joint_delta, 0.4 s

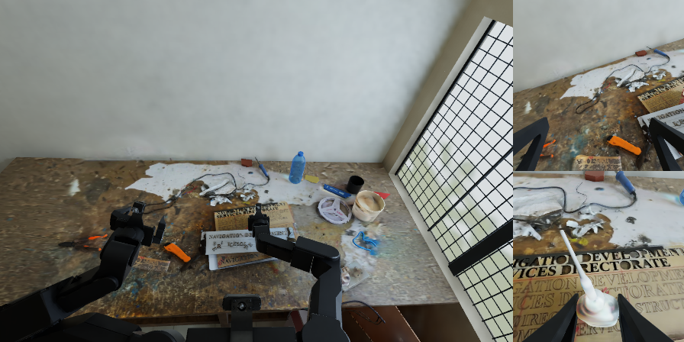R joints -62 18 84 -86 -73 -62 21, 605 -56 65, 85 8 -52, 9 -100 0, 38. L joints 104 -75 -61 141 68 44 -82, 342 305 456, 94 1 -35, -11 -95 -30, 99. Camera -93 -7 1095, 70 -4 -71, -1 -100 4

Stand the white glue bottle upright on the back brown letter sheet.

R505496497506500502501496
